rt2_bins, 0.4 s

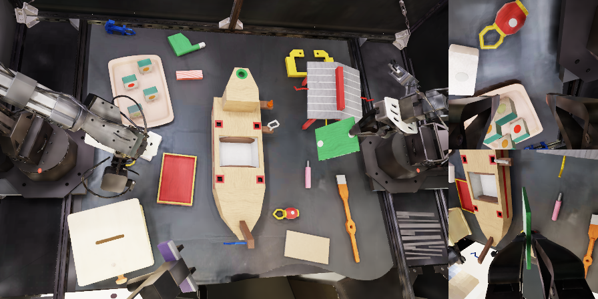R 4 -230 224, 5 53 -85, -1 -85 -53, 5. L 40 300 82, 38 20 -90, 9 96 26, 51. Camera -255 197 861, 31 -18 -93, -4 -98 18

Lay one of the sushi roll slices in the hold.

0 128 128 128 128 128 128 255 141 122 128 107 96 171 3
